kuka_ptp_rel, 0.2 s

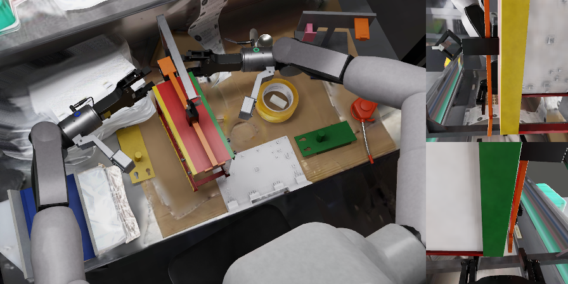R joints 67 44 -104 -62 -29 -37 -45, 552 -79 186, 42 91 5, 2 -7 100, 57. L joints -55 24 58 -41 57 -66 23, 556 11 192, 17 -98 -8, -6 7 -100, 57. Camera 135 75 1077, 24 -13 -96, -49 -87 0

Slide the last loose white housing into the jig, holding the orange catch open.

R: PTP_REL {A1 0.55, A2 5.40, A3 -0.60, A4 -4.69, A5 3.57, A6 -0.96, A7 5.29}
R: GRIP(58.0)
L: GRIP(57.6)
